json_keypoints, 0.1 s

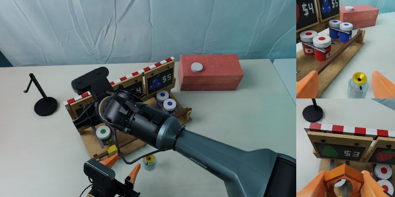R 329 65 256, 57 34 -74, 52 -85 1, 43. L 216 4 135, 81 -54 -25, -54 -84 5, 65. Camera -13 -46 746, 59 -3 -80, -5 -100 0
{"right": {"points": [259.8, 23.7, 344.9, 312.2, 91.5, 255.2, 345.3, 37.6, 256.0]}, "left": {"points": [119.2, 68.2, 164.7, 193.0, -31.9, 137.4, 239.0, 39.2, 132.8]}}

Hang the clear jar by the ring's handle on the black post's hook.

{"right": {"points": [259.9, 23.8, 345.1, 323.5, 73.1, 255.5, 334.0, 56.0, 255.7]}, "left": {"points": [121.9, 41.4, 133.1, 195.8, -55.8, 96.8, 240.8, 17.2, 94.2]}}
